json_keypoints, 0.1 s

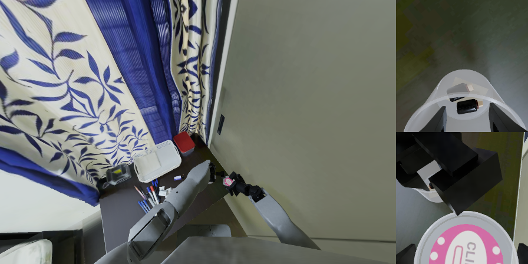R 406 -150 124, 51 50 -70, 70 -71 1, 83. L 452 -36 50, -1 -14 -99, -100 9 0, 37. Base. Camera 159 59 1005, 60 0 -80, 0 -100 0
{"right": {"points": [344.7, -209.2, 208.6, 369.6, -113.0, 124.1, 441.9, -186.1, 124.7]}, "left": {"points": [453.7, -18.2, 168.7, 423.7, -33.0, 50.0, 480.1, -38.0, 49.9]}, "base": [0.0, 0.0, 0.000]}

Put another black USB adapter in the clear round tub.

{"right": {"points": [344.7, -209.3, 208.6, 371.8, -115.2, 124.1, 439.6, -183.6, 124.5]}, "left": {"points": [453.6, -18.1, 168.7, 420.3, -32.7, 50.0, 483.5, -38.3, 49.9]}, "base": [-0.1, 0.1, 0.000]}
